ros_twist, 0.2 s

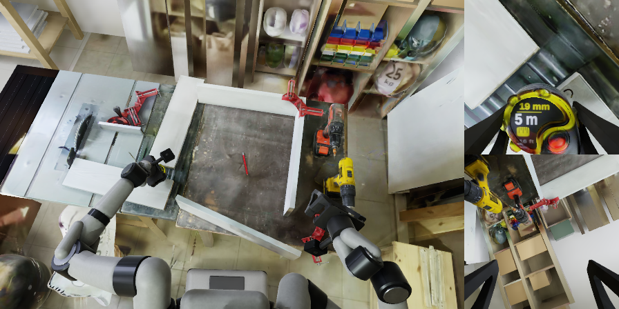R 276 -260 422, 79 -2 -61, 31 87 38, 89. L 484 279 59, 25 -21 -95, -79 -60 -8, 59. Camera 43 -3 1172, 43 0 -90, 2 -100 2

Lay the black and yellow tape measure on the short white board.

right_twist: {linear: {x: 0.000, y: 0.000, z: 0.000}, angular: {x: 0.00, y: 0.00, z: 0.00}}
right_gripper: {position: 0.089}
left_twist: {linear: {x: -0.028, y: 0.149, z: 0.009}, angular: {x: -0.08, y: -0.02, z: 0.40}}
left_gripper: {position: 0.017}
